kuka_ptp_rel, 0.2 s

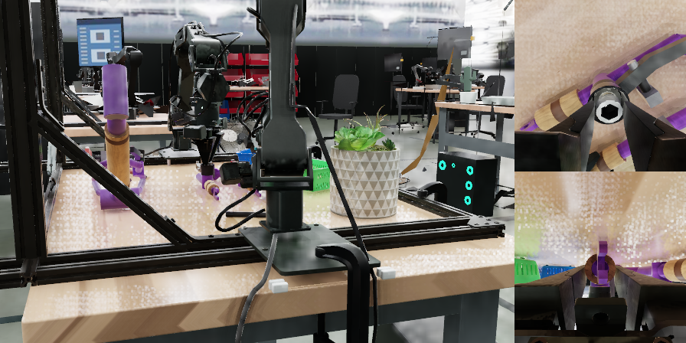R joints -17 113 35 47 -18 -11, 76 -42 22, -5 85 -52, -100 -7 0, 26. L joints -1 132 115 -75 -1 122, -15 20 76, 0 6 -100, 55 83 5, 20. Camera -283 -1223 269, 30 94 -17, 95 -30 0

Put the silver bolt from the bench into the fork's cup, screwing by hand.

R: GRIP(0.0)
L: PTP_REL {A1 -0.05, A2 -0.18, A3 -0.37, A4 0.14, A5 -0.25, A6 23.01}
L: GRIP(15.3)
